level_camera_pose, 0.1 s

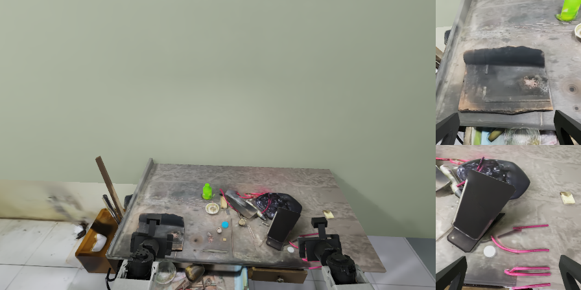R 345 732 443, 7 59 80, 99 -12 0, 89. L -228 727 450, -9 60 80, 99 15 0, 89. Base. Head 0 36. Camera 910, 0 58 82, 100 0 0
R586683361507559580599488500089 L443682363491560580599515500089 B500500500 E500500

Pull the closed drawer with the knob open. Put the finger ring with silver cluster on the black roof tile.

B511500498
